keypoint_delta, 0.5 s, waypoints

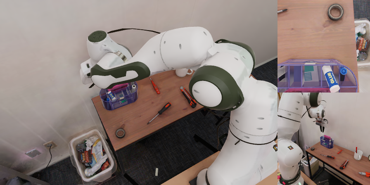R -163 825 554, 0 100 0, -93 0 -37, 26. Camera 1031, 0 85 53, 100 0 0

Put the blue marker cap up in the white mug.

R491500494504499501496500498
